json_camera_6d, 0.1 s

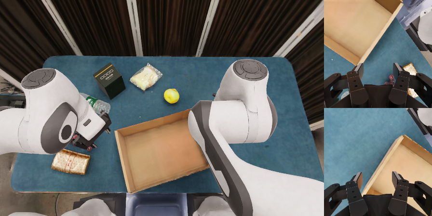R 202 60 684, 6 43 90, -61 73 -31, 55. L -219 105 665, 11 51 85, -61 71 -35, 55. Camera 885, 1 -36 -93
{"right": {"position": [0.202, 0.060, 0.684], "rotation": [0.791, 0.531, -0.305, -0.610, 0.729, -0.312], "gripper": 0.055}, "left": {"position": [-0.219, 0.105, 0.665], "rotation": [0.782, 0.486, -0.389, -0.614, 0.708, -0.349], "gripper": 0.055}}

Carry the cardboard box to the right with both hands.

{"right": {"position": [0.199, 0.069, 0.705], "rotation": [0.684, 0.629, -0.369, -0.727, 0.628, -0.277], "gripper": 0.055}, "left": {"position": [-0.205, 0.120, 0.683], "rotation": [0.678, 0.565, -0.471, -0.726, 0.616, -0.306], "gripper": 0.055}}
